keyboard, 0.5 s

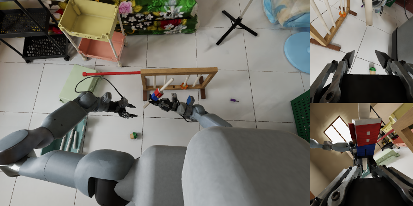R -23 917 275, -96 -24 16, -2 60 80, 15. L -116 992 231, 73 68 -1, 25 -27 -93, 61. Camera 1201, 0 96 28, 100 0 0

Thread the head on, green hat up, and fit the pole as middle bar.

R> a16 f21 s15 k1 e5 x15 L> a12 f49 s33 i3 e2 j9 x1
